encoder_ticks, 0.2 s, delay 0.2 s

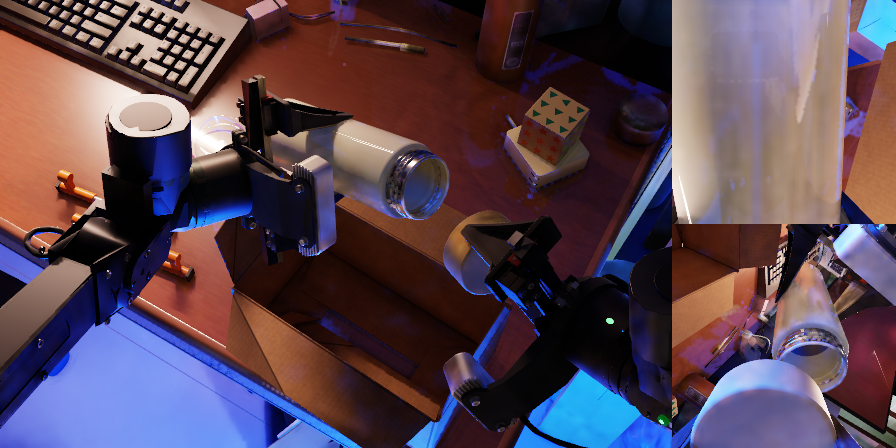R joints 35 63 69 -29 -1 -112, 303 -98 316, 72 55 -41, 11 50 86, 60. L joints -21 97 77 4 40 72, 433 23 268, 46 -86 -23, -53 -6 -85, 65. Camera -5 6 874, 52 3 -86, 2 -100 -2
2451,2767,2836,1712,2033,778,60,1812,3148,2920,2093,2500,2872,65

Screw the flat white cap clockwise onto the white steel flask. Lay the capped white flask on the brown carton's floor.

2437,2779,2826,1746,1960,666,20,1818,3179,2945,2067,2571,3000,24
